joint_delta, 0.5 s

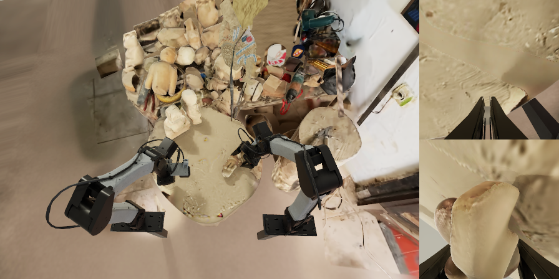R joints 20 101 52 -25 -35 61, 279 -107 36, 0 61 -79, -59 -64 -49, 64. L joints -29 77 41 -49 8 51, 176 186 51, 0 -16 -99, -99 -16 2, 8. Camera -123 21 995, 46 0 -89, 2 -100 1

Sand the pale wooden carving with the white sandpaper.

R510484465672411436489 L505532460543496510492
